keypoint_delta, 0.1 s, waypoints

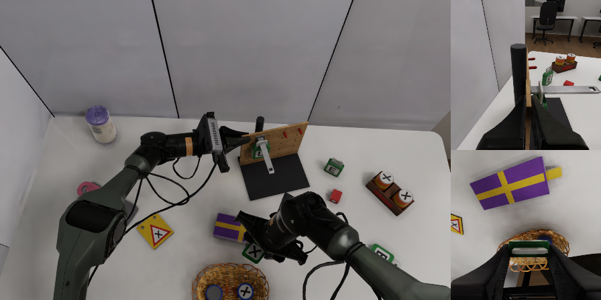R 68 806 179, -27 96 -5, 84 21 -50, 44. L 42 782 442, 95 20 23, 24 0 -97, 5. Camera 942, -1 89 46, 100 1 0

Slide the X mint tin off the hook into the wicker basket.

R497516471499488439417466472 L500499500499502505501502495
